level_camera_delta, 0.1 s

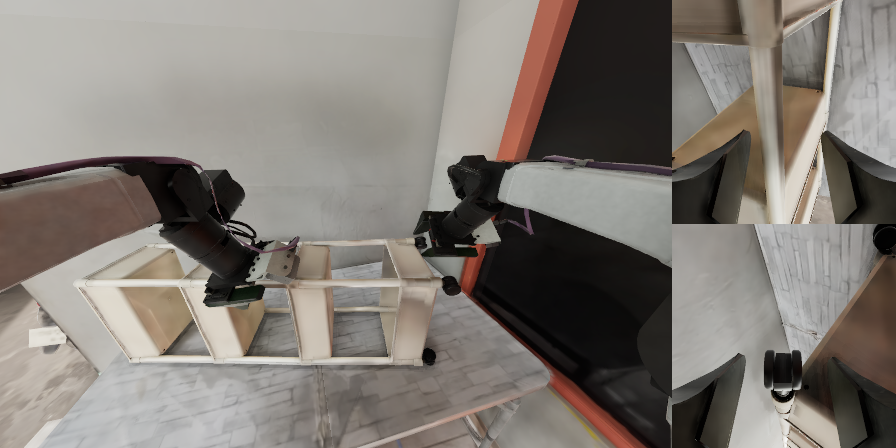R 220 254 444, -7 80 59, -5 59 -81, 67. L -184 263 298, 29 90 34, -7 37 -93, 58. Camera 506, -2 39 92, 100 4 0

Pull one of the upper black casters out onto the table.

R501499503501501500499 L501494508505498501499
